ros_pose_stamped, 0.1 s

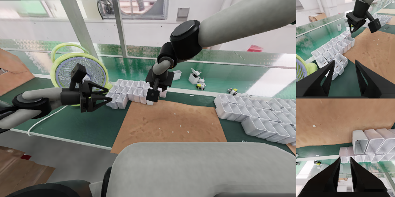R 405 3 89, 30 -13 -95, 35 94 -2, 26. L 335 225 117, 48 -78 -40, -87 -50 -7, 55. Base. Camera 61 60 375, 70 0 -71, 0 -100 0
right_pose: {position: {x: 0.4054, y: 0.0034, z: 0.0886}, orientation: {x: 0.172, y: 0.971, z: -0.037, w: 0.159}}
right_gripper: {position: 0.0257}
left_pose: {position: {x: 0.3348, y: 0.2245, z: 0.1170}, orientation: {x: 0.714, y: -0.434, z: 0.488, w: 0.250}}
left_gripper: {position: 0.0548}
base: {forward: 0.0000, left: 0.0000, turn_left: 0.000}

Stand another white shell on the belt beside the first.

right_pose: {position: {x: 0.4006, y: 0.0185, z: 0.0953}, orientation: {x: 0.149, y: 0.974, z: -0.025, w: 0.170}}
right_gripper: {position: 0.0260}
left_pose: {position: {x: 0.3350, y: 0.2246, z: 0.1173}, orientation: {x: 0.714, y: -0.434, z: 0.489, w: 0.250}}
left_gripper: {position: 0.0564}
base: {forward: -0.0002, left: 0.0002, turn_left: -0.001}
